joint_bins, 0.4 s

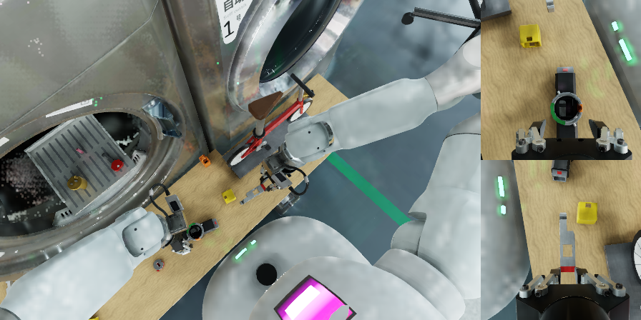R joints 39 22 -102 125 48 -41 -23, 302 -174 300, 5 26 -96, 99 -15 1, 24. L joints -55 -68 122 -112 -60 19 23, 346 100 297, -6 -16 -99, -95 33 1, 68. Camera 203 13 1180, 23 -20 -95, -66 -75 0

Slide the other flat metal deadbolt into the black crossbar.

135 158 117 133 179 128 174 19 129 143 135 134 138 103 136 177
